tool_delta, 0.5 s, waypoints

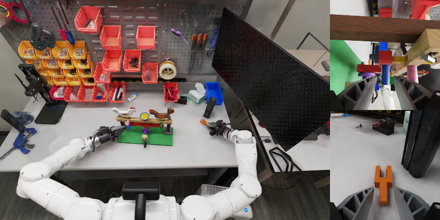R 351 1027 679, -53 49 69, 79 0 61, 29. L -234 933 579, 88 -5 47, -6 -100 2, 24. Camera 1046, 3 78 62, 100 -3 0

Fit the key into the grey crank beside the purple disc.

R494500505500500501471 L500500500499500500501
